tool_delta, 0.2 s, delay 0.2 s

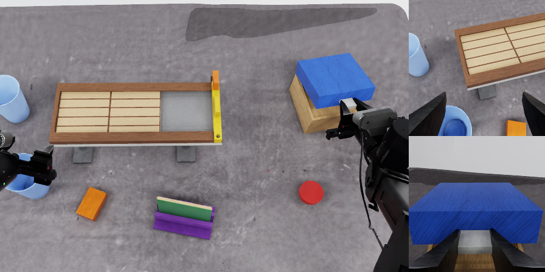R 359 788 465, -19 30 93, 98 0 20, 30. L -295 695 307, 17 64 75, 97 0 -23, 72. Camera 928, 3 90 43, 100 -4 0

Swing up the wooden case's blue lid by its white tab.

R581500534499483500498 L500500500500500500500
